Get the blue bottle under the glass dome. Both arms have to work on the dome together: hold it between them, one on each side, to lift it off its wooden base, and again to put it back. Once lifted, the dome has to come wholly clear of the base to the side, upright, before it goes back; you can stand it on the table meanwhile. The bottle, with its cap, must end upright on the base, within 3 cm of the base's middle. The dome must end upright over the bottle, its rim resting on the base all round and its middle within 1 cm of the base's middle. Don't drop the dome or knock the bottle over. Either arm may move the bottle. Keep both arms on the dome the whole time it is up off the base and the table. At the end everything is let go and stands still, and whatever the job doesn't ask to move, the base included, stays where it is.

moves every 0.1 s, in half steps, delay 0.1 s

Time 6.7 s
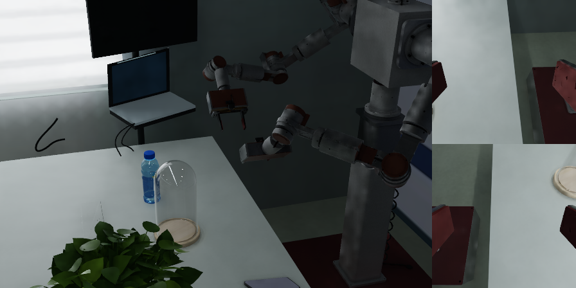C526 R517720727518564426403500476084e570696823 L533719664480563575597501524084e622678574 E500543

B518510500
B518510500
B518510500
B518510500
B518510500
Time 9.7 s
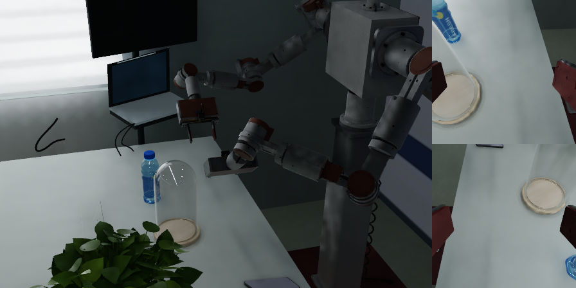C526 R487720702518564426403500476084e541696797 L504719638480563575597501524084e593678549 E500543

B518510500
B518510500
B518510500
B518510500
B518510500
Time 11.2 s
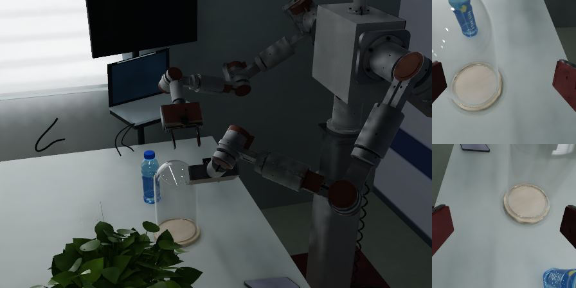C526 R473720690518564426403500476084e526696785 L489719626480563575597501524084e578678536 E500543

B517510500
B518510500
B518510500
B518510500
B518510500
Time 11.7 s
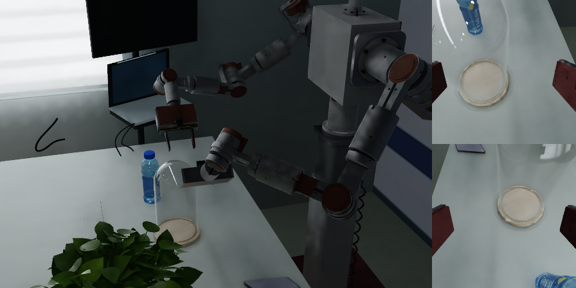C526 R469720686518564426403500476084e522696781 L485719622480563575597501524084e574678533 E500543

B518510500
B518510500
B518510500
B518510500
B518510500
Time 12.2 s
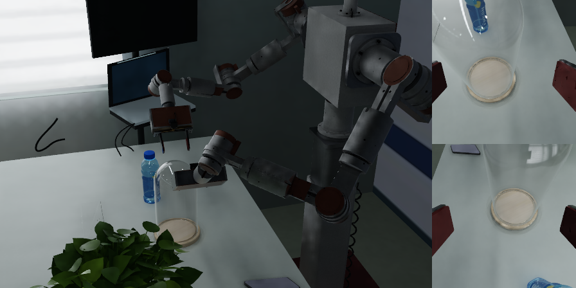C526 R463720681518564426403500476084e517696777 L480719618480563575597501524084e569678528 E500543

B518510500
B518510500
B518510500
B518510500
B518510500
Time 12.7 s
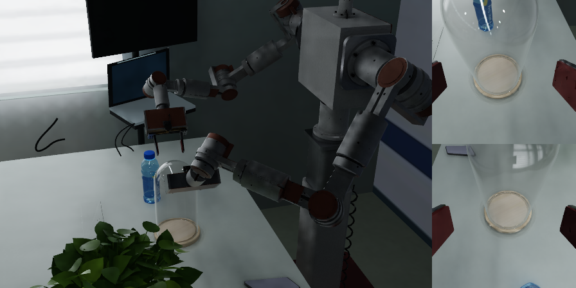C526 R459720678518564426403500476084e512696773 L475719614480563575597501524084e564678524 E500543

B518510500
B514508500
B509506500
B505504500
hold
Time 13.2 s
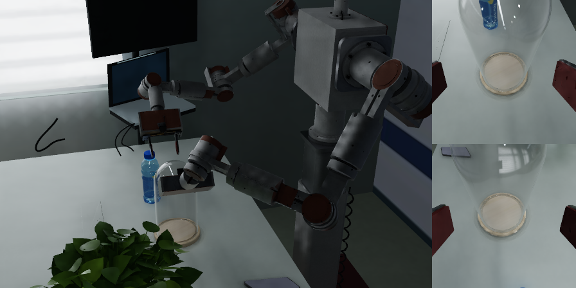C526 R455720674518564426403500476084e508696769 L471719610480563575597501524084e560678521 E500543

hold
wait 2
R504520491 L502518509
R511538482 L501538519
R518564469 L504564534
R525582459 L504582542502498499500
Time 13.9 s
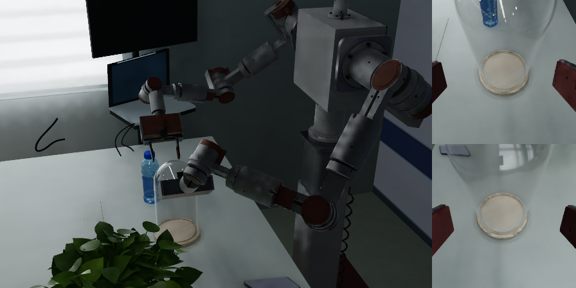C526 R456725671518564426403500476084e510697767 L471725612480564575597501525084e560680523 E500543

R526572455 L503572546
R522554454 L499554545
R514530458 L496528540
R513512464 L495510536
R508504475 L496502526
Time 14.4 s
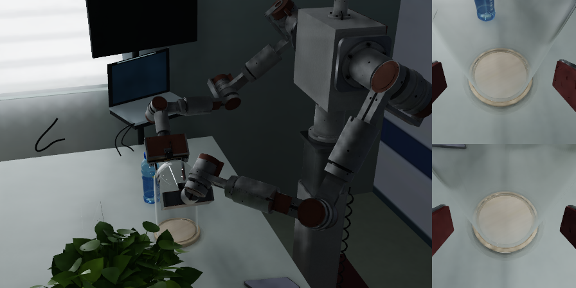C526 R461739660519564426403500476084e515701761 L470738623480563575597501525084e560688532 E500543

R504502484 L496500516
R502500490 L498500510
R502500492 L498500508
R501500494 L499500506
R501500496 L499500504
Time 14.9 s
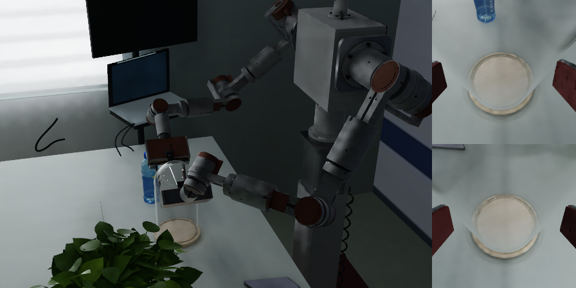C526 R462740657518565426403500476085e515701758 L469739625480563575597500526084e559688534 E500543

R501498496 L499500504
R501498496 L499498506
L499498504
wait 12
R501496496 L499494504
R500490498 L499488504
R500474498 L501474502
R500462498 L501460502
R500466498 L500466502
R500476498 L499476504
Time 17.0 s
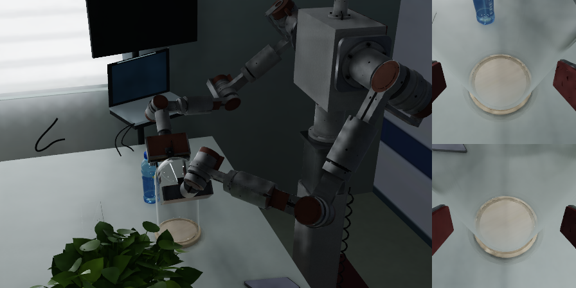C526 R462736657519565427403501476085e514701758 L470735625480564574597500526085e558687534 E500543

R500486498 L499486504
R500494498 L499494504
L499496504
L499496504
L501498504
L501498502
L500496502
L499496504
L499498504
hold
L499496504
L499496504
L500496502
R520498495 L520496501
R537498493 L537498499
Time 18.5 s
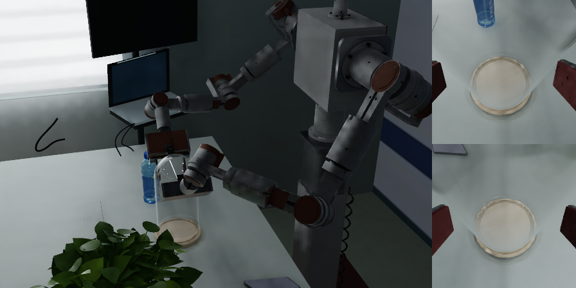C526 R462733657518565426403500476085e515701759 L470733625480564574597500526085e559687532 E500543

R568498490 L567498496
R594498488 L590498493
R602500488 L601500492
R600500486 L601500490
R602500486 L601500490
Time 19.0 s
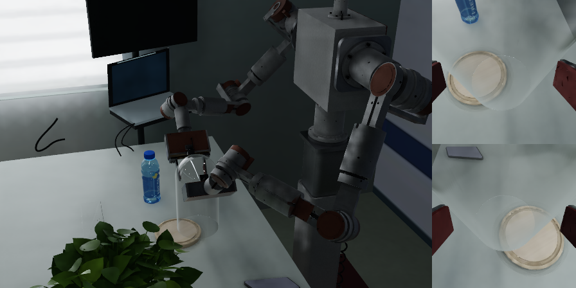C526 R482733655518565427403500476085e527708762 L490732623480564574597501526085e573692523 E500543

R602500488 L601500490
R594502488 L593502492
R587504489 L586506492
R560520492 L559522496
R532534494 L531536499
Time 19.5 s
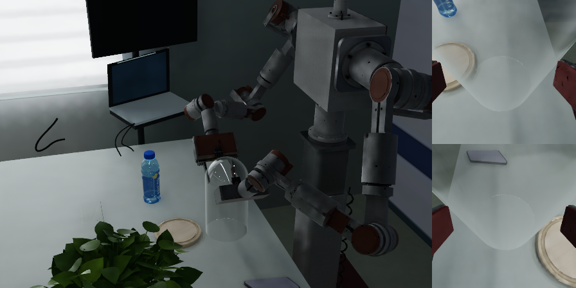C526 R506735652518566427403501476085e542715765 L514734621480564574597501526085e592695515 E500543

R514536495 L512536501
R505532497 L505532503
R502518499 L501518504
R500506498 L500506502
R500504498 L500502502
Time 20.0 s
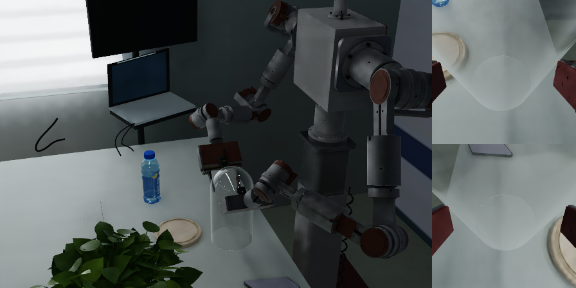C526 R509743652519565427403501476085e547717766 L517742620480564574597500526085e597698515 E500543

R500504498 L499502504
R500504498 L499502504
R500502498 L500502502
hold
L499498504
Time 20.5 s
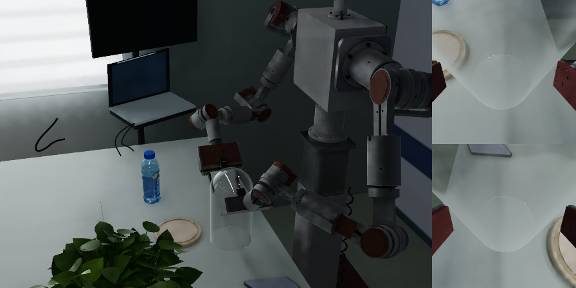C526 R508743651518565426403500476085e547717766 L516743620480564574597501526085e597698515 E500543

L499498504
L501498504
L501498504
L499498504
L499498504
L501498504
L501498502
hold
L499498504
L499498504
hold
R499500506 L503498497
R497500514 L505498489
R493502527 L507498481
R488504538 L507502473
R469506560498512501500 L506504475
